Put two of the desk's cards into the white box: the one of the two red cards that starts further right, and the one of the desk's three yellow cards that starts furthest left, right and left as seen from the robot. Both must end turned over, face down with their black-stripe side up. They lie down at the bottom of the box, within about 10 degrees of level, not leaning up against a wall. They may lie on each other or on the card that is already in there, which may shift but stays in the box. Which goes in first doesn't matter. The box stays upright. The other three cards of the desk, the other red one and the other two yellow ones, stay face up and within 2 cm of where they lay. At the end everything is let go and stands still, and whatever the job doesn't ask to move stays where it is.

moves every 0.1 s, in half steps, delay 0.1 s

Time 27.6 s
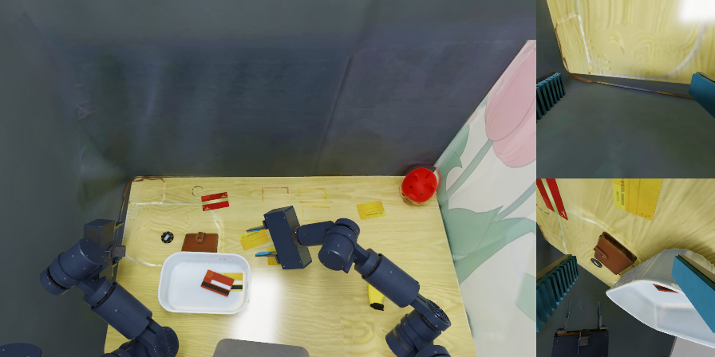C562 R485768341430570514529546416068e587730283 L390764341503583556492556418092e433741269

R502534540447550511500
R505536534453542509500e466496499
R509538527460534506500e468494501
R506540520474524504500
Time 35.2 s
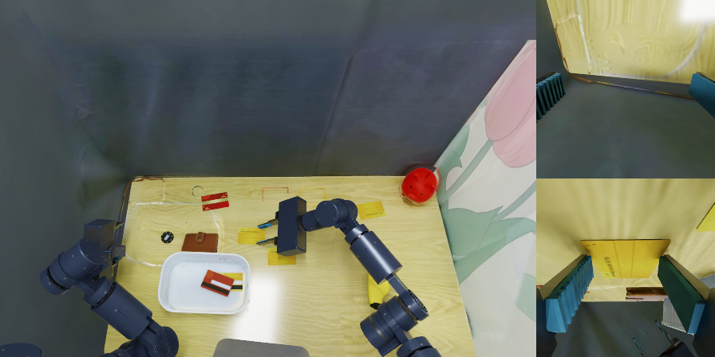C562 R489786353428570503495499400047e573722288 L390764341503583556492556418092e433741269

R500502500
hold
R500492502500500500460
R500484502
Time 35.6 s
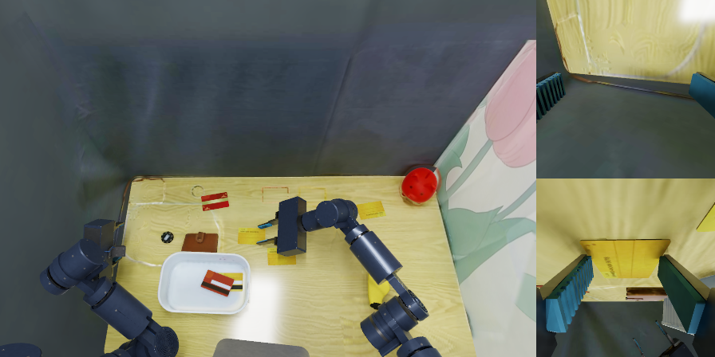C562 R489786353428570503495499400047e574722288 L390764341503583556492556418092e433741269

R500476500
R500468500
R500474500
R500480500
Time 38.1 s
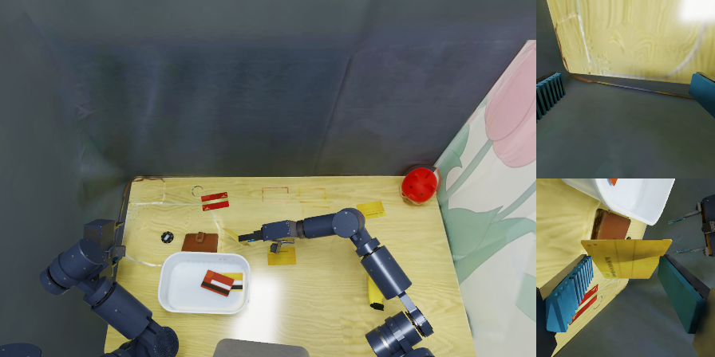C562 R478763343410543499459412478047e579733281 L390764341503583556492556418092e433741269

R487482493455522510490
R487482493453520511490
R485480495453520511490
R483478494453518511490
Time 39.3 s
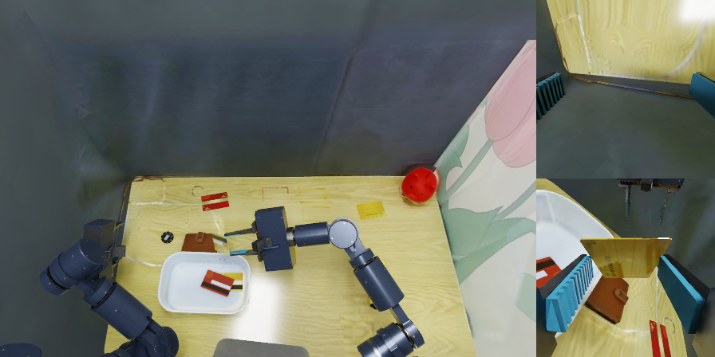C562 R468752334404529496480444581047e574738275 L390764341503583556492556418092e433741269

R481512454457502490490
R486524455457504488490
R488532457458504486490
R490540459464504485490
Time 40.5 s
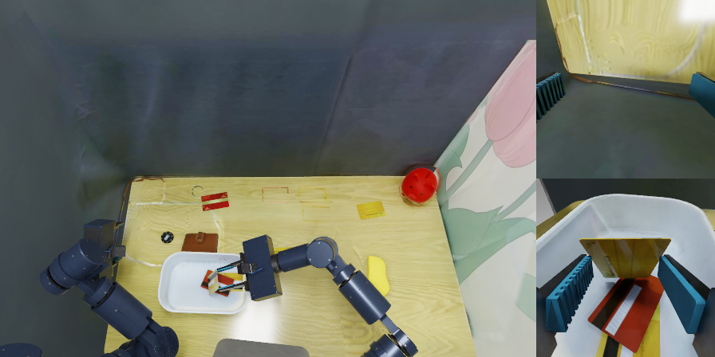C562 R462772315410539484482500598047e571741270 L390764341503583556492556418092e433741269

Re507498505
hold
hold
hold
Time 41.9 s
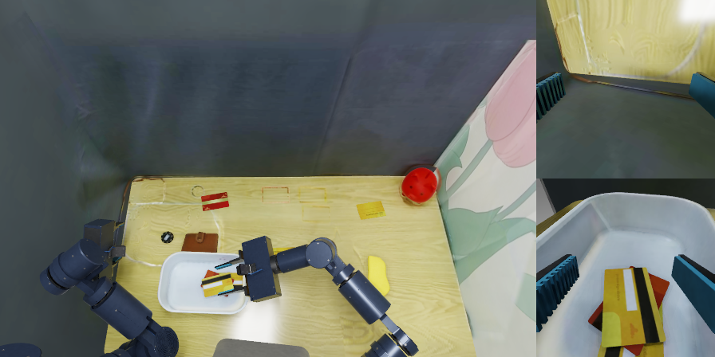C562 R461773314409539484482500598068e572740271 L390764341503583556492556418092e433741269

R506470501
R508450501
R510442501
R512436503
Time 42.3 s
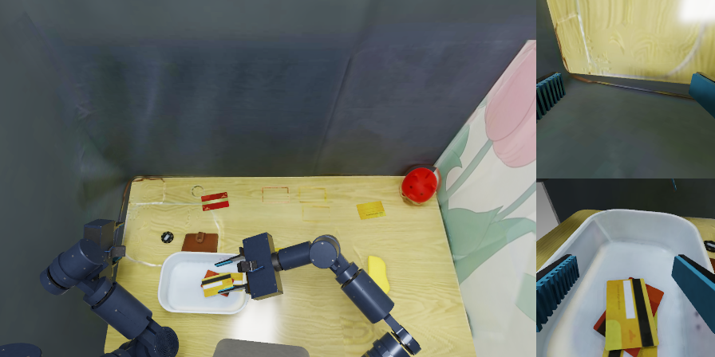C562 R462764315409539484482500598068e573740272 L390764341503583556492556418092e433741269

R510450503
R506466501
R504486502
Re509496505
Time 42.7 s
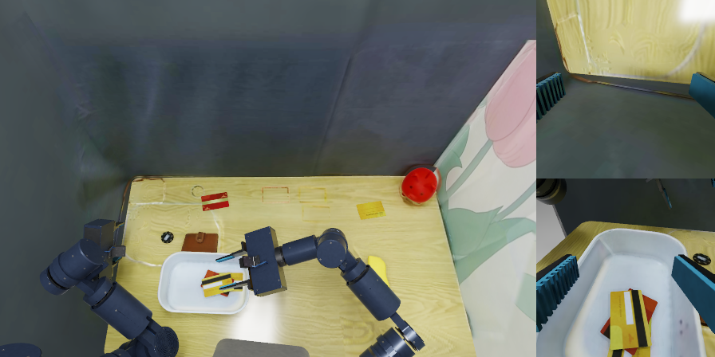C562 R464755315409539484482500598068e575739274 L390764341503583556492556418092e433741269

hold
hold
hold
hold
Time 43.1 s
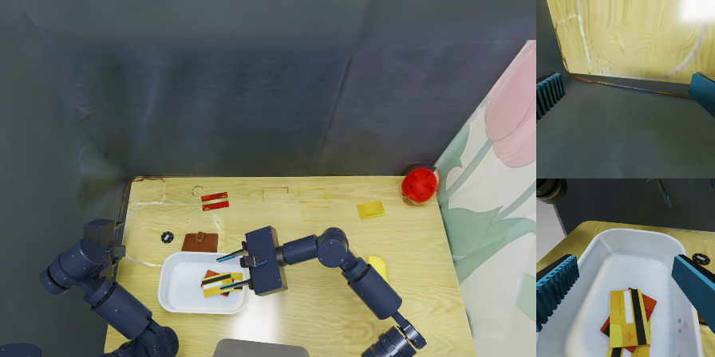C562 R464755315409539483482500598068e576738274 L390764341503583556492556418092e433741269

hold
hold
hold
hold
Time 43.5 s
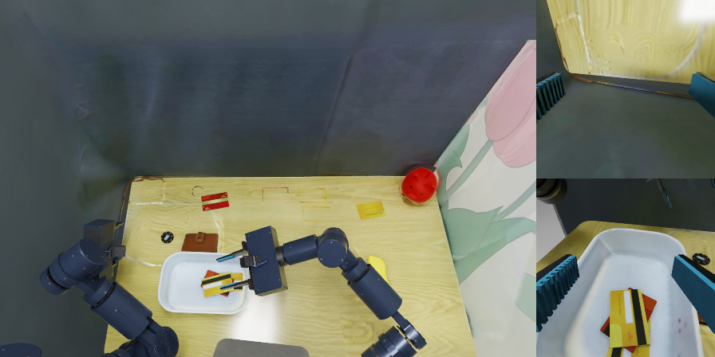C562 R464755315409539483482500598068e576738274 L390764341503583556492556418092e433741269

hold
hold
hold
hold
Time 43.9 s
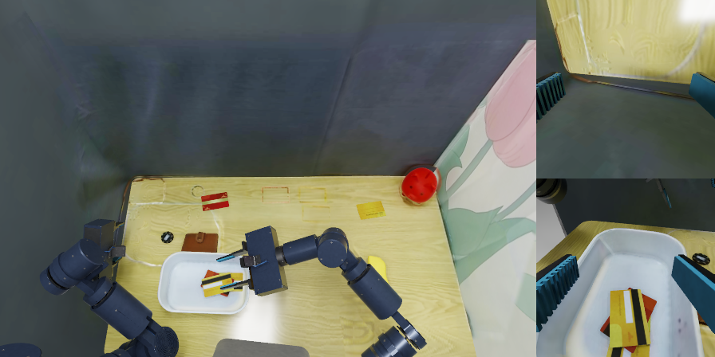C562 R464755315409539483482500598068e576738274 L390764341503583556492556418092e433741269

hold
hold
hold
hold
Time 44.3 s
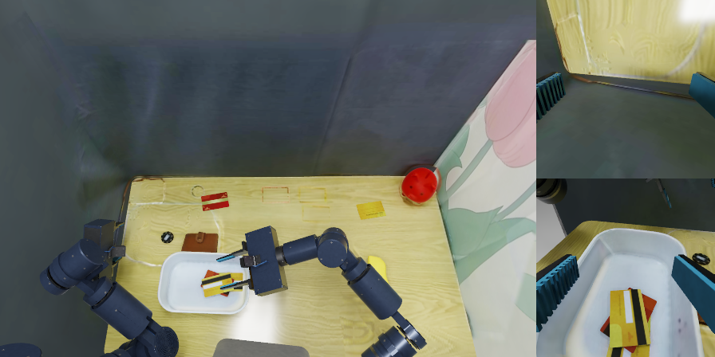C562 R464755315409539483482500598068e576738274 L390764341503583556492556418092e433741269

done
